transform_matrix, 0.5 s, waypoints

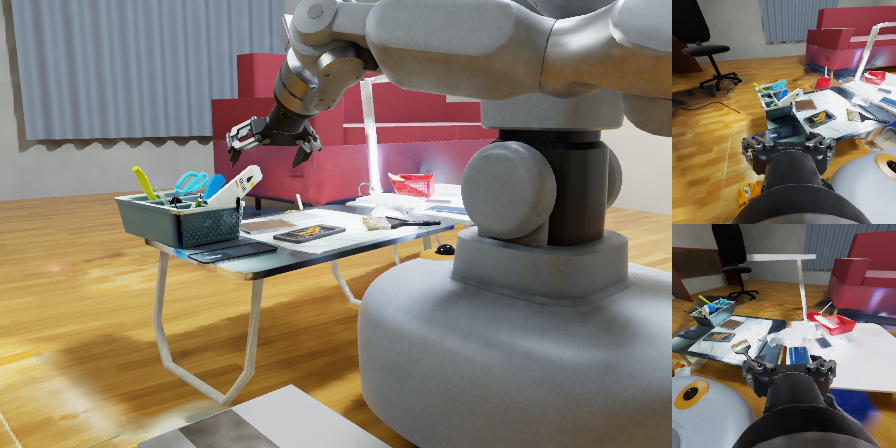R 301 -319 176, 79 23 -57, 28 -96 -1, 102. L 302 337 174, 79 -18 -59, -26 -97 -4, 102. Camera -443 828 259, 74 -64 -20, -66 -76 0
right matrix: 0.550 0.277 0.788 0.301 0.148 -0.961 0.234 -0.319 0.822 -0.012 -0.569 0.176; gripper: 0.102
left matrix: 0.562 -0.257 0.786 0.302 -0.183 -0.966 -0.185 0.337 0.806 -0.040 -0.590 0.174; gripper: 0.102

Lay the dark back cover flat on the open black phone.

right matrix: 0.529 0.381 0.758 0.313 0.208 -0.924 0.320 -0.286 0.823 -0.011 -0.568 0.156; gripper: 0.046
left matrix: 0.561 -0.445 0.698 0.320 -0.313 -0.895 -0.319 0.338 0.766 -0.040 -0.641 0.159; gripper: 0.090
